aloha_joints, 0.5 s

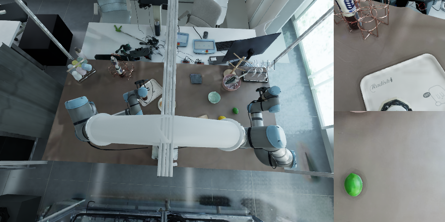R joints 93 -103 107 -94 127 -12, 394 -856 255, 2 -14 -99, 17 -98 14, 88. L joints -34 -119 -119 -75 -84 -87, 496 244 239, 46 19 -87, 38 -93 0, 32. Camera -142 -11 1583, 31 0 -95, 4 -100 1
[-0.590, -2.069, -2.077, -1.307, -1.460, -1.513, 0.37, 1.619, -1.803, 1.876, -1.642, 2.213, -0.206, 1.00]

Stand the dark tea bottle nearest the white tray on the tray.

[-0.570, -2.047, -2.027, -1.373, -1.446, -1.529, 0.10, 1.619, -1.803, 1.876, -1.642, 2.213, -0.206, 1.00]
